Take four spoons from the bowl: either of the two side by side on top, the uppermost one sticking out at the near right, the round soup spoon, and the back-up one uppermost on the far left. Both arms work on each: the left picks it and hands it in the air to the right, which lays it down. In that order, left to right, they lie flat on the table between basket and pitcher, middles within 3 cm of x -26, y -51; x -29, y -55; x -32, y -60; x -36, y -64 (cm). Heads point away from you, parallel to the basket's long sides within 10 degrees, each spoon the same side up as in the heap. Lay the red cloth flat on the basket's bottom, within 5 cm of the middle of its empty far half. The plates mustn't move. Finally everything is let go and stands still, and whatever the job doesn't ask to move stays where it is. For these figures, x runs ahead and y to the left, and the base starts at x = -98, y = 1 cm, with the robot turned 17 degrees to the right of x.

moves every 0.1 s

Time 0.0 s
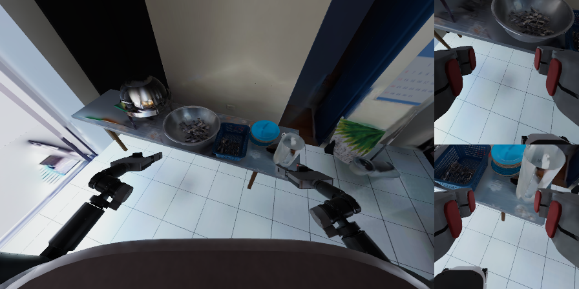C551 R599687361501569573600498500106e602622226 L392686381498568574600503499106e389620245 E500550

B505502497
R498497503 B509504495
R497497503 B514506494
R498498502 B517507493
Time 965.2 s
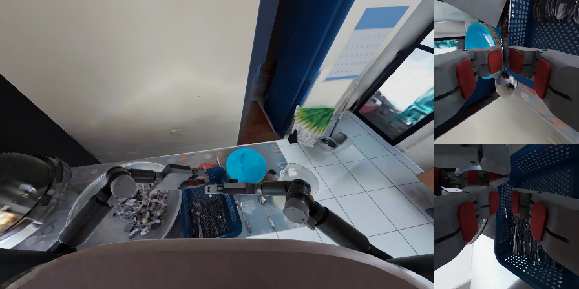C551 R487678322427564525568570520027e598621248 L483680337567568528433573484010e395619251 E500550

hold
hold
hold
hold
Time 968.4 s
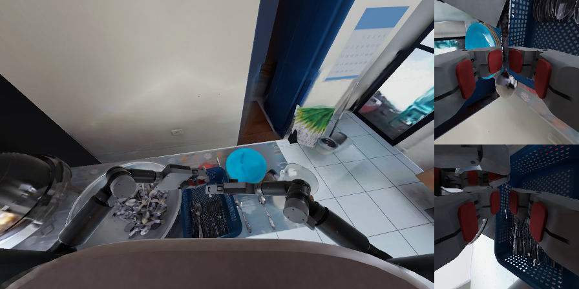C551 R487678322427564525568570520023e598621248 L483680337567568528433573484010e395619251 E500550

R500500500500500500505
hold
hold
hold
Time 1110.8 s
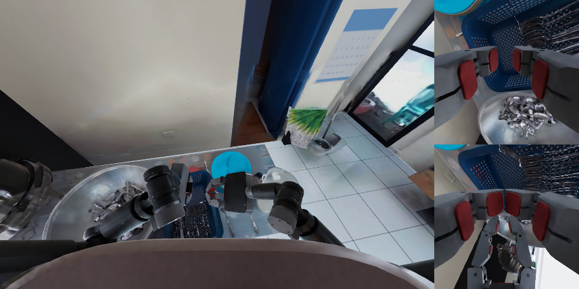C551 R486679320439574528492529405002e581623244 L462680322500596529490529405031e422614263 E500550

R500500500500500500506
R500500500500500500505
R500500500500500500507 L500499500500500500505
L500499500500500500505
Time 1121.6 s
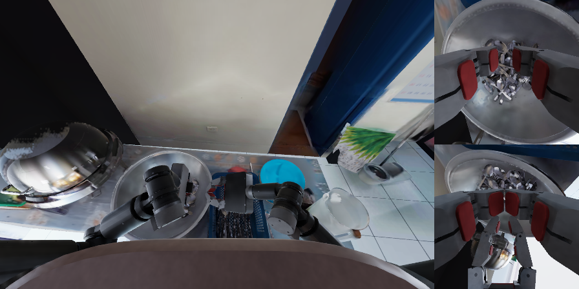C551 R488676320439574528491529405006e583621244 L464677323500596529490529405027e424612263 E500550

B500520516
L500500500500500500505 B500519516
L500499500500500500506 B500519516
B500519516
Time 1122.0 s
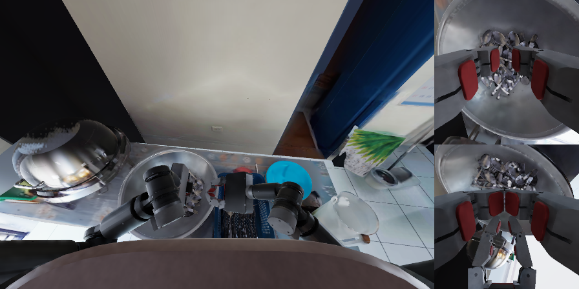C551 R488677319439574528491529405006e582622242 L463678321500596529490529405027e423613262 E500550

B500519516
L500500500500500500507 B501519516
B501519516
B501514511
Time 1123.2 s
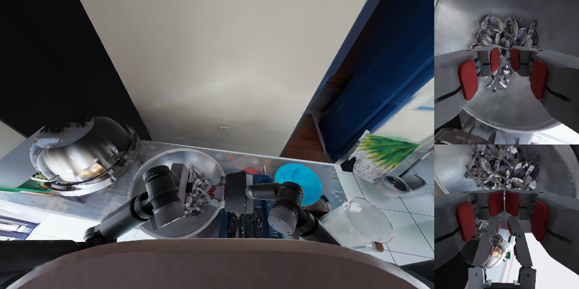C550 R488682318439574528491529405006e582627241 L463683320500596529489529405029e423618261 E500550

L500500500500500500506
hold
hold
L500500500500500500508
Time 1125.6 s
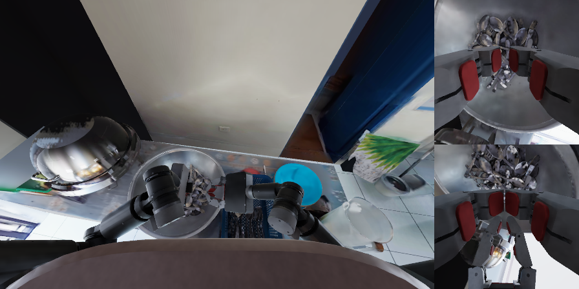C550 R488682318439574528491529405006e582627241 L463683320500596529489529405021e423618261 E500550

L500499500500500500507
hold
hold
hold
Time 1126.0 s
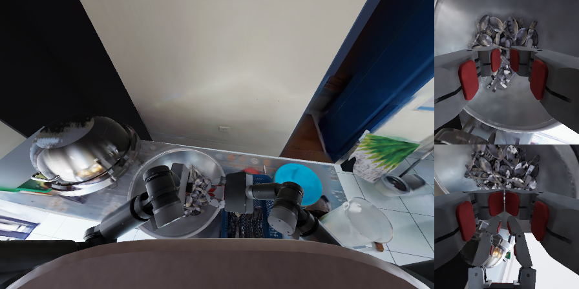C550 R488682318439574528491529405006e582627241 L463683320500596529489529405027e423618261 E500550

L500500500500500500507
hold
hold
L500500500500500500507
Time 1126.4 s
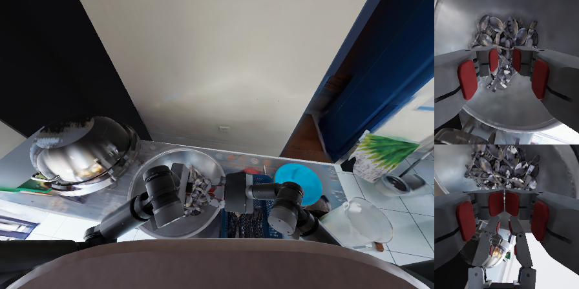C550 R488682318439574528491529405006e582627241 L463683320500596529489529405031e423618261 E500550

hold
hold
L500500500500500500506
L500500500500500500505
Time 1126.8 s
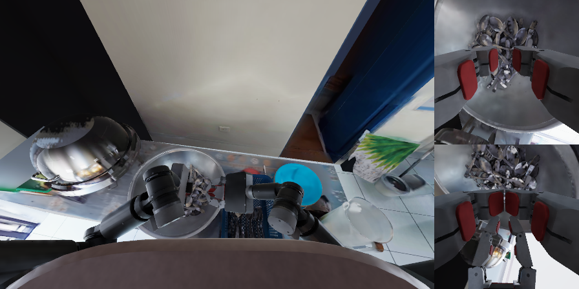C550 R488682318439574528491529405006e582627241 L463683320500596529489529405028e423618261 E500550

hold
hold
L500500500500500500506
hold
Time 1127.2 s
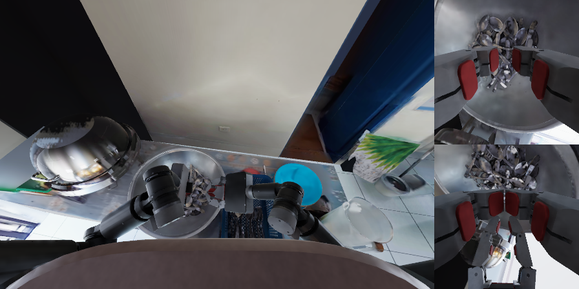C550 R488682318439574528491529405006e582627241 L463683320500596529489529405026e423618261 E500550

hold
L500499500500500500505
L500499500500500500505
hold
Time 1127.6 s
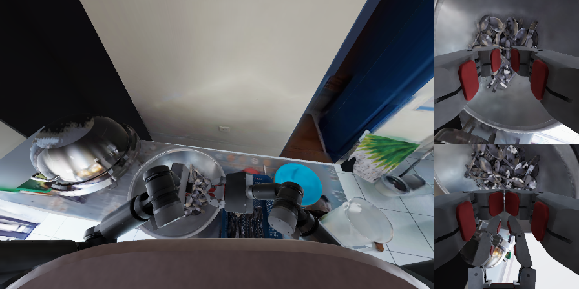C550 R488682318439574528491529405006e582627241 L463683320500596529489529405025e423618261 E500550

hold
L500500499500500500506
hold
hold
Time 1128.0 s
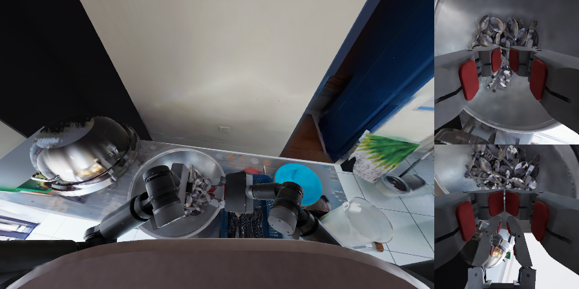C550 R488682318439574528491529405006e582627241 L463683320500596529489529405027e423618261 E500550

L500500500500500500508
hold
hold
L500499500500500500505
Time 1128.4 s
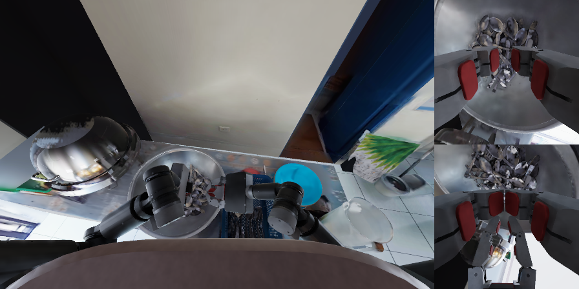C550 R488682318439574528491529405006e582627241 L463683320500596529489529405029e423618261 E500550

L500500500500500500505
hold
hold
L500499500500500500508
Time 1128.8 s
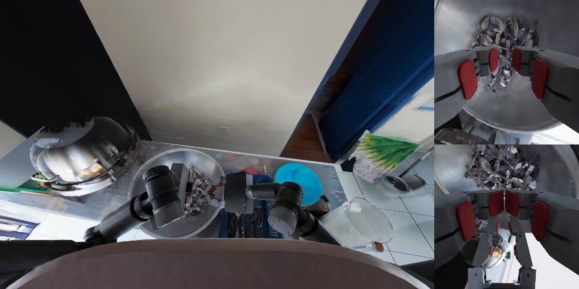C550 R488682318439574528491529405006e582627241 L463683320500596529489529405030e423618261 E500550

hold
hold
L500500500500500500505
L500500500500500500505
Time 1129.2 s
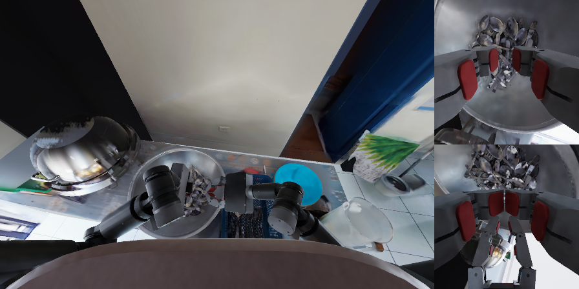C550 R488682318439574528491529405006e582627241 L463683320500596529489529405031e423618261 E500550

hold
hold
L500500500500500500508
hold
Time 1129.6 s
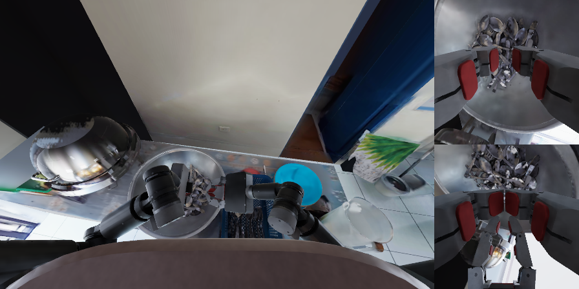C550 R488682318439574528491529405006e582627241 L463683320500596529489529405026e423618261 E500550

hold
L500499500500500500505
hold
hold
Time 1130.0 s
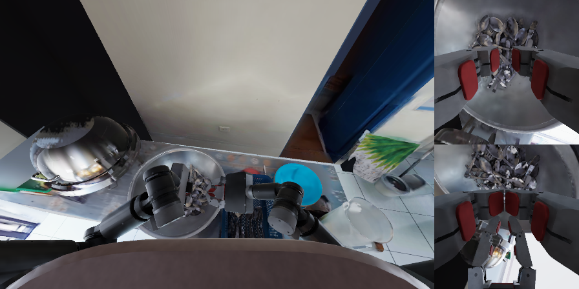C550 R488682318439574528491529405006e582627241 L463683320500596529489529405028e423618261 E500550

hold
L500500500500500500508
hold
hold
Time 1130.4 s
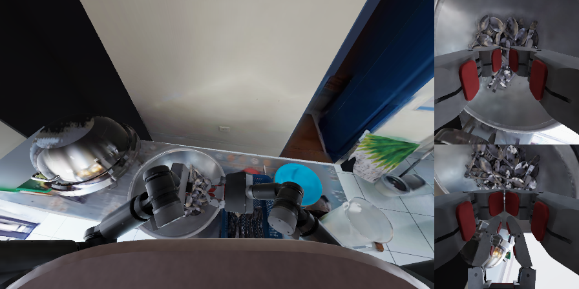C550 R488682318439574528491529405006e582627241 L463683321500596529489529405021e423618261 E500550

L500500500500500500506
hold
hold
L500500500500500500505
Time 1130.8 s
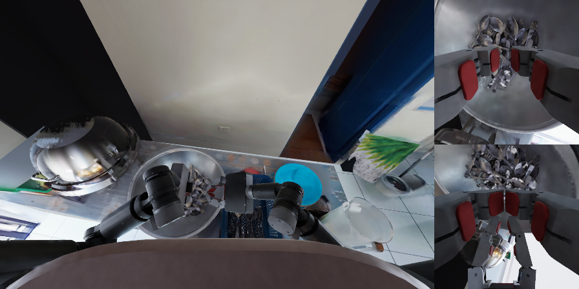C550 R488682318439574528491529405006e582627241 L463683321500596529489529405029e423618261 E500550

L500500500500500500505
hold
hold
L500499500500500500508
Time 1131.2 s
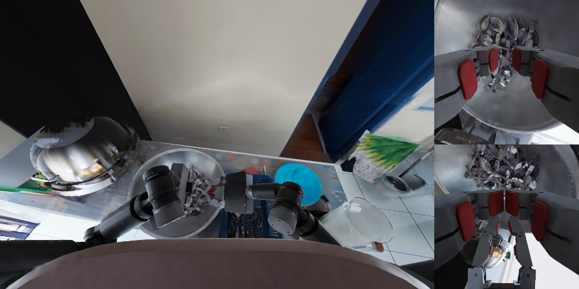C550 R488682318439574528491529405006e582627241 L463683321500596529490529405029e423618261 E500550

hold
hold
L500500500500500500507
hold
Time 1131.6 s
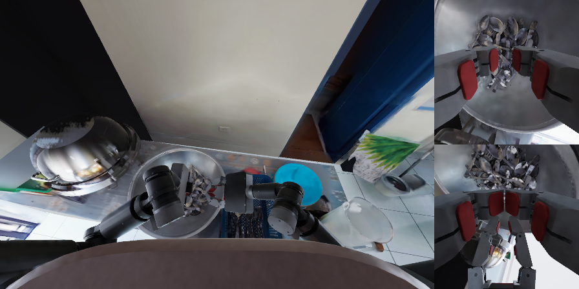C550 R488682318439574528491529405006e582627241 L463683321500596529490529405027e423618261 E500550

hold
hold
L500500500500500500507
hold
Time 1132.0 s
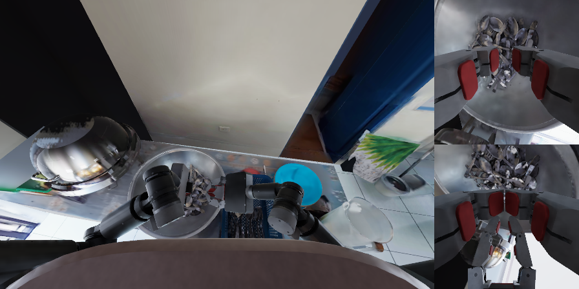C550 R488682318439574528491529405006e582627241 L463683321500596529490529405026e423618261 E500550

hold
L500500500500500500506
hold
hold
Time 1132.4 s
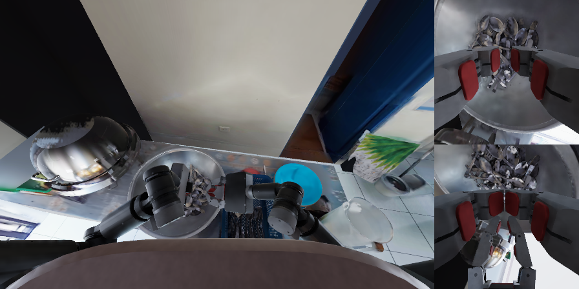C550 R488682318439574528491529405006e582627241 L463683321500596529490529405023e423618261 E500550

hold
L500499500500500500508
hold
R506501499500500498529
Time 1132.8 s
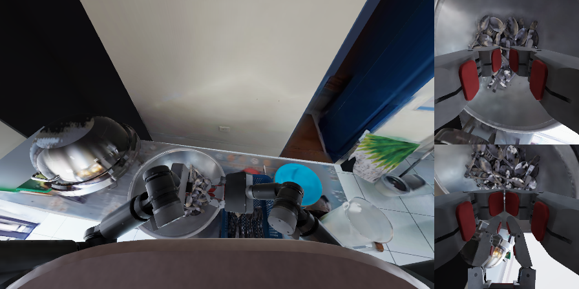C550 R488682317439574528491529405015e582626241 L463683321500596529490529405025e423618261 E500550

R511502497499501496529 L500500500500500500506
R513502497499501495510
R513502497499500495500
R513502497499501495500
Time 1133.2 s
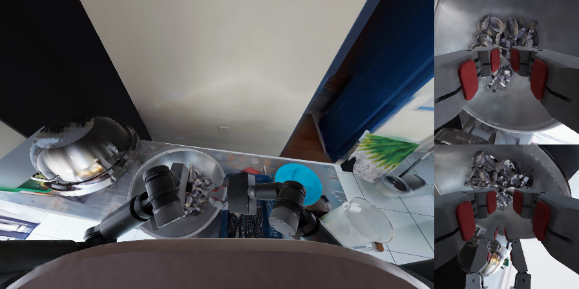C550 R494684316445579527492527404034e581626242 L463683321500596529490529405028e423618261 E500550

R512502498499501495500 L500500501500500500506
R508501498
R508500499500500497500
R512502498499501496505 L500499500500500500508
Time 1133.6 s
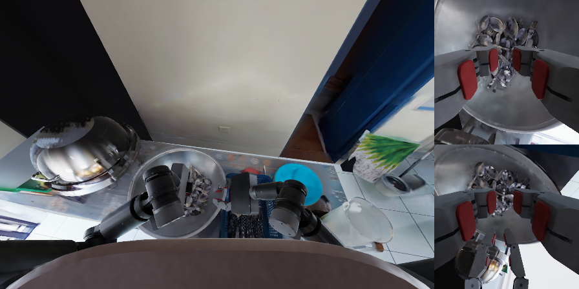C550 R499684315450583526493527404034e581626243 L463683320500596529489529405031e423618261 E500550

R513502497499501495500
R513502497499501495500
R512501498499501496506 L500500500500500500506
R513502497499501495500 L500500500500500500505
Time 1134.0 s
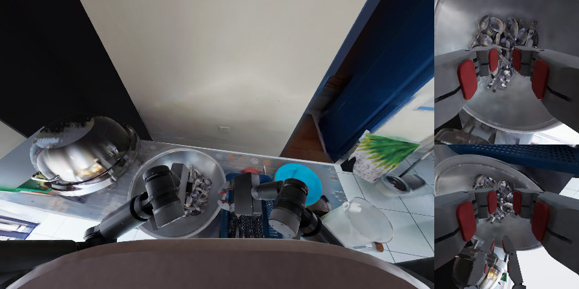C550 R504685314456586526493526404034e580626244 L463683320500596529489529405032e423618261 E500550

R508501498500500497500
R507501499500500497505
R512502497499501496500 L500500500500500500507
R513502497499501496500
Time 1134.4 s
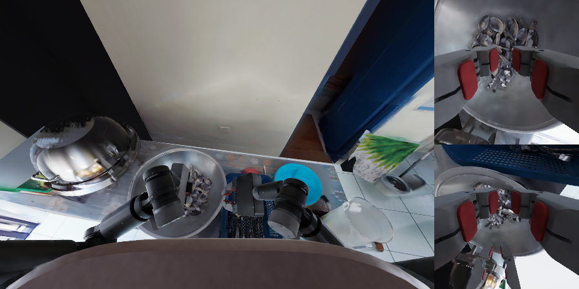C550 R508686312461589525494525403028e579625244 L463683320500596529489529405030e423618261 E500550

R513502497499501495500e493498501
R513502497499500495505e492497501 L500500500500500500505
R512502497499500495500 L500500500500500500507
R508501498499501497500
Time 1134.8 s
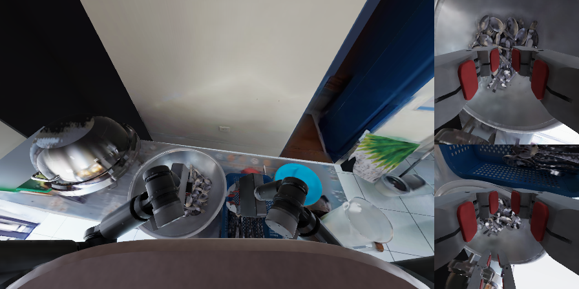C550 R514687311469592524495524403031e577624245 L463683320500596529489529405025e423618261 E500550

R508501499499501497505
R512502498499501496500 L500499500500500500507
R513502497499501495500
R513502497499500495500
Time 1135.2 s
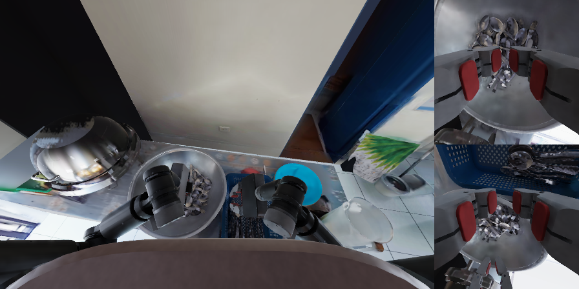C550 R519688310475594523495522403034e576624246 L463683320500596529489529405026e423618261 E500550

R513502497499500495500 L500500500500500500506
R513502497499501495500
R508501498500501497505
R508501498500500497500
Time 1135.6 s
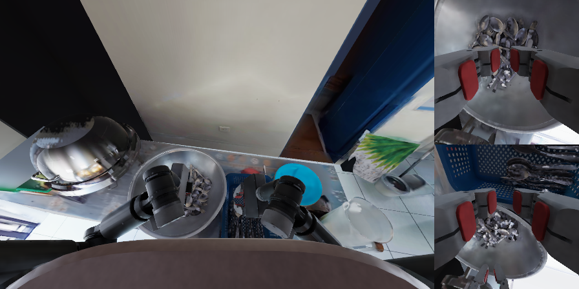C550 R523689309480595523496522403034e575623247 L463683320500596529489529405024e423618261 E500550

R512502498499500496500 L500500500500500500506
R513503497499501495500
R513502497499501495500
R513502497499501495500 L500500500500500500505
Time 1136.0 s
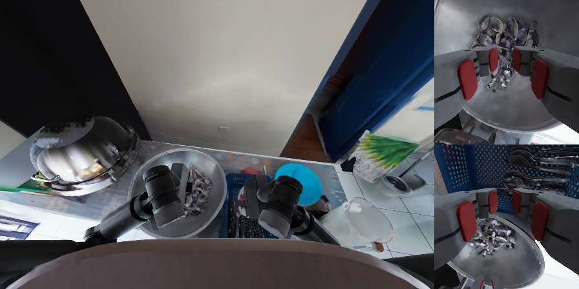C550 R529690307487597521497521402031e575623248 L463683320500596529489529405031e423618261 E500550

R513502498499501495500
R509501498499500497506
R509501498499500497500
R511502498499501496500 L500499500500500500506
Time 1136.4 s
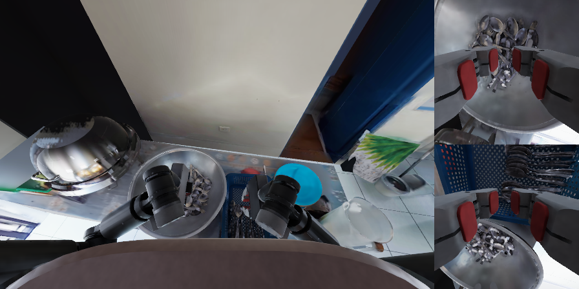C550 R534691306494598519497519402031e574623249 L463683320500596529489529405030e423618261 E500550

R512502498499501495506
R513502497499500495500
R513502497499500496500 L500500500500500500506
R513503497499501495505
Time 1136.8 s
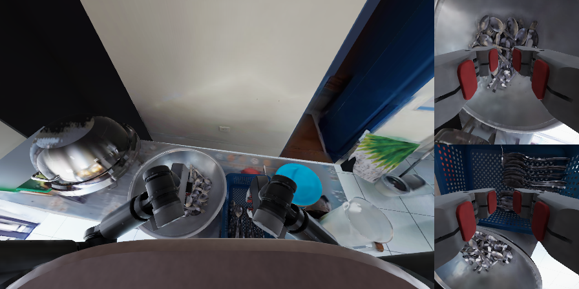C550 R540692305501598517497517402034e574622249 L463683320500596529489529405028e423618261 E500550

R509502498500501496500
R509501498500501497500
R512502497499501496500 L500500500500500500507
R514503497499500495500
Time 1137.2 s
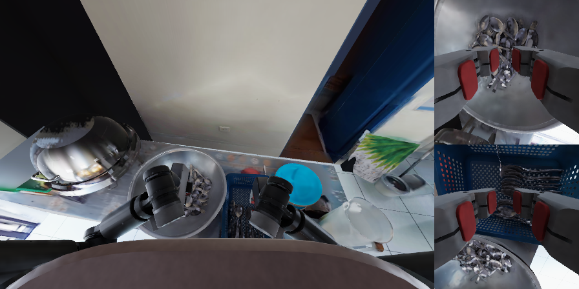C550 R544693304506598517497517401035e573622250 L463683320500596529489529405029e423618261 E500550

R513503497499500495500
R513502497499501495500e495498498 L500500500500500500507
R514502497499501495500e495499498
R508502497499501497500
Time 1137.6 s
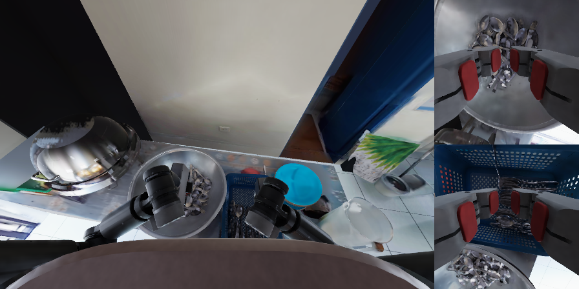C550 R550694303514598515498516401031e572622249 L463683320500596529489529405024e423618261 E500550

R508502498499500497505 L500499500500500500505
R512502497499500496500 L500499500500500500506
R514502497499501495500
R513502497499501495500
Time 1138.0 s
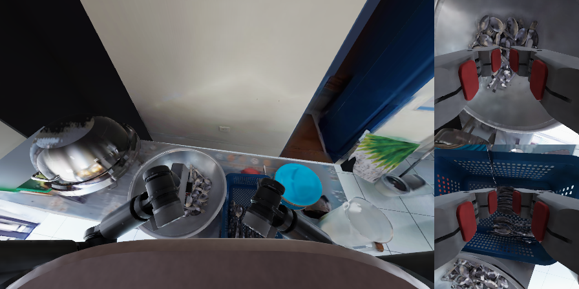C550 R555695301520597514498514401034e572621250 L463683320500596529489529405027e423618261 E500550

R512502497499501495500 L500500500500500500508
R511502497499501496500
R509502498499500497500
R509502499499500497500 L500500500500500500506
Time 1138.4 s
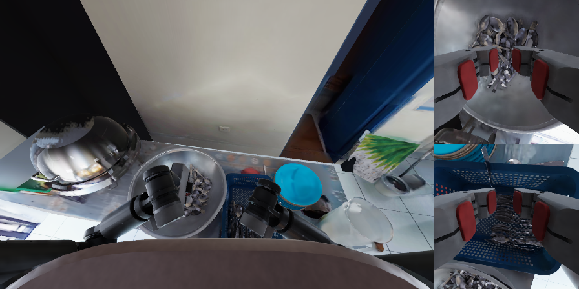C550 R559696300526596512498513401035e572621250 L463683320500596529489529405031e423618261 E500550

R508501498500501497500
R507501498500501497500
R506501499
R506501499499500498500 L500500500500500500508
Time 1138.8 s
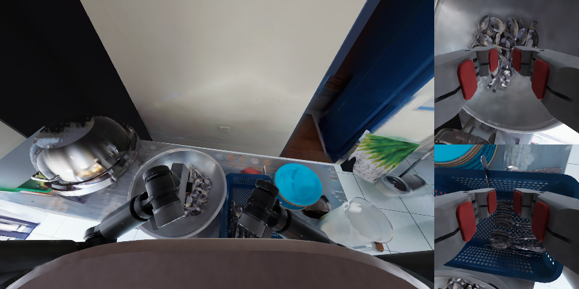C550 R562696300530595511497513401032e572621250 L463683320500596529489529405030e423618261 E500550

R506501499e496499497
R505501499500500498500e496499496
R504501497 L500499500500500500506
R504500499499500498500
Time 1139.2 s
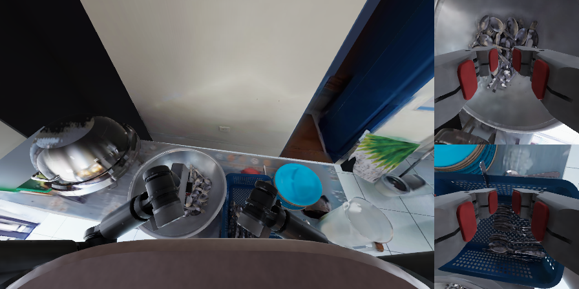C550 R564697299532594511498512401030e572621249 L463683320500596529489529405028e423618261 E500550

R504500499
R503500500
R503501500500500499500 L500500500500500500506
R503501499
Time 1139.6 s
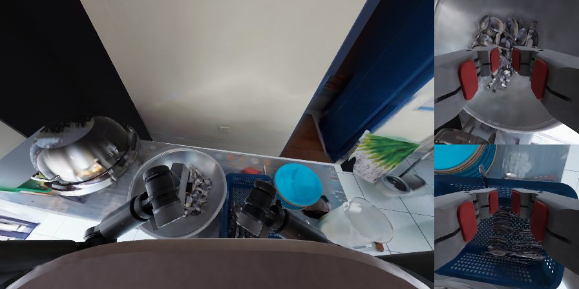C550 R566697299534594510498511401032e572621250 L463683320500596529489529405025e423618261 E500550

R502500499500500499505
R502500500 L500500500500500500507
R502500500500501499500
R502500499500501499505
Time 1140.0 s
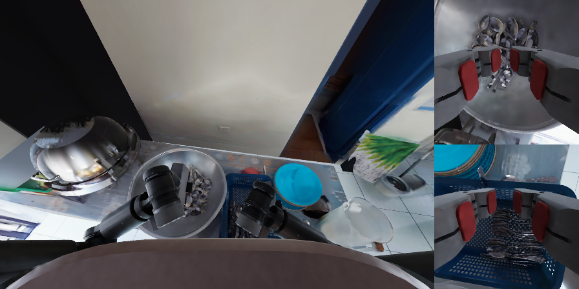C550 R567697298535593510497511401034e572621250 L463683320500596529489529405024e423618261 E500550

R502500499 L500500500500500500505
R502500500500500499500 L499500500500500500506
R502501500
R503501500
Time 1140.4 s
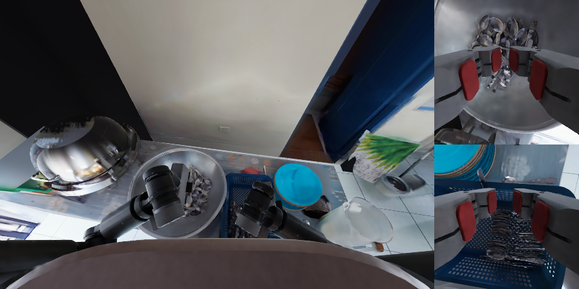C550 R567697298536593509497511401034e572621250 L463683320500596529489529405022e423618261 E500550

R503500499500500499500 L500500500500500500506
hold
hold
hold
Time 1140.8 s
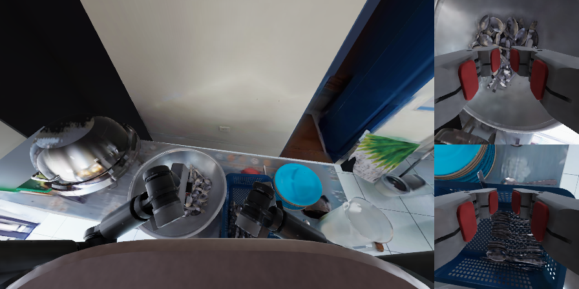C550 R568697298537593510497511401029e572621250 L463683320500596529489529405028e423618261 E500550

L500500500500500500506
R500500500500500500505
hold
L500499500500500500505
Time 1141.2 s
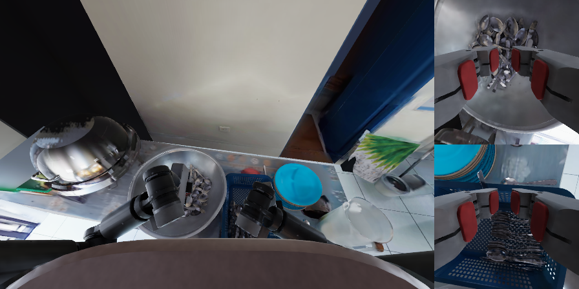C550 R568697298537593510497511401030e572621250 L463683320500596529489529405030e423618261 E500550

R500500500499500500505 L500499500500500500505
hold
hold
L500500500500500500508
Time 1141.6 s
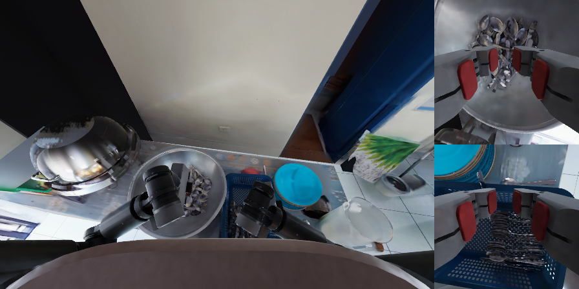C550 R568697298537593509497511401034e572621250 L463683321500596529489529405031e423618261 E500550

hold
hold
L500500500500500500506
hold
